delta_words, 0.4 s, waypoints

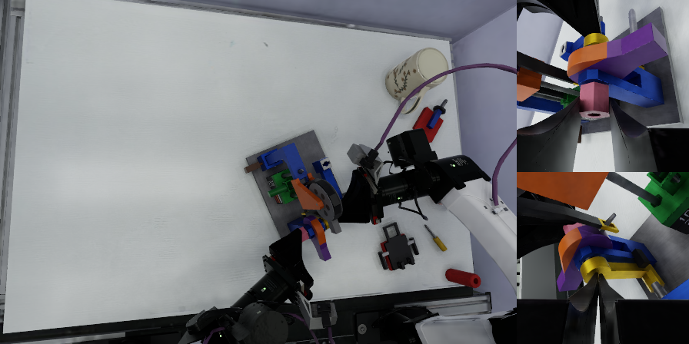R 299 579 -18, -90 36 -24, 14 77 62, 0. L 222 581 -62, 80 17 58, 28 75 -60, 26. Camera 700, 23 97 12, 97 -23 0

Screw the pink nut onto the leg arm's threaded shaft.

R left 3 near 2 ccw 1 L right 2 down 4 near 3 tipaway 20 cw 1 tipleft 9 close 5
